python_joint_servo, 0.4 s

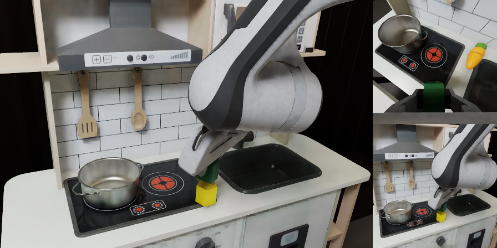R joints 16 -20 -2 -170 20 166 8, 364 79 81, 26 16 -95, 52 -85 0, 26. Camera -114 359 399, 83 -40 -39, -42 -91 5
arm.servo_j([0.274, -0.352, -0.034, -2.972, 0.350, 2.904, 0.146])
arm.gripper.move(0.026)

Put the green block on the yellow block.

arm.servo_j([0.301, -0.313, -0.057, -2.974, 0.387, 2.943, 0.111])
arm.gripper.move(0.024)
